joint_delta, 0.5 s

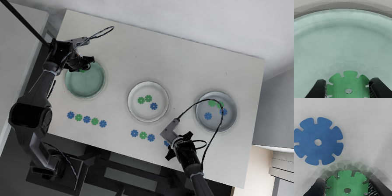R joints 30 97 -41 2 39 -33, 213 -164 17, -1 0 -100, 89 -46 0, 31. L joints 4 117 -90 -5 63 -22, 410 328 55, -1 -1 -100, 50 -87 0, 32. Camera 224 -37 986, 15 6 -99, 29 -96 -1

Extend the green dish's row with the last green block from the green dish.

R500500500500500501511 L474459572502470438494
